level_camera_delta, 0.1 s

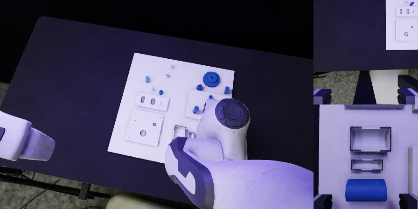R 150 739 144, -1 100 0, 19 0 98, 78. L -291 493 87, 1 100 -2, 98 -1 -21, 78. Camera 807, 0 94 33, 100 0 0

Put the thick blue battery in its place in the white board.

R503516500500500500500 L500500500500500500501
